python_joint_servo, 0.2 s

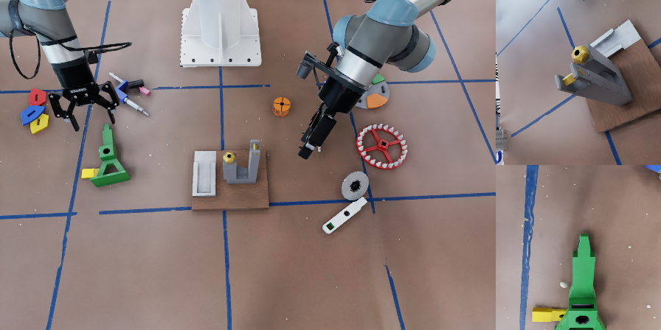R joints 22 -95 118 -55 77 243, 398 -331 97, 52 11 -85, -19 98 0, 87. L joints -40 -112 -102 -134 -100 44, 546 165 200, 47 -45 -76, -72 30 -62, 88. Camera 863 -5 804, -43 7 -90, 7 100 4
right.servo_j([0.386, -1.660, 2.052, -0.966, 1.337, 4.237])
right.gripper.move(0.087)
left.servo_j([-0.699, -1.950, -1.778, -2.345, -1.747, 0.765])
left.gripper.move(0.088)

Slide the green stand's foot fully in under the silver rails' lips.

right.servo_j([0.404, -1.596, 1.936, -0.911, 1.354, 4.227])
left.gripper.move(0.087)
